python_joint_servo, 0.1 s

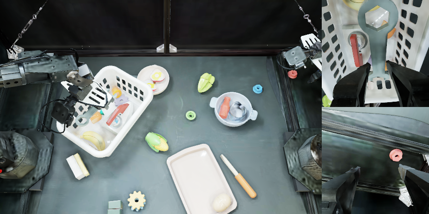R joints -89 -7 38 1 59 -104, 279 -460 96, 1 0 -100, 96 27 1, 61. L joints 28 -10 33 3 62 148, 151 207 127, 8 -5 -100, 53 85 0, 24. Camera -222 7 851, 44 1 -90, 1 -100 -1
right.servo_j([-1.550, -0.127, 0.655, 0.010, 1.038, -1.809])
right.gripper.move(0.061)
left.servo_j([0.492, -0.180, 0.581, 0.053, 1.088, 2.584])
left.gripper.move(0.024)

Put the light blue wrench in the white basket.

left.servo_j([0.494, -0.147, 0.643, 0.051, 1.022, 2.593])
left.gripper.move(0.008)
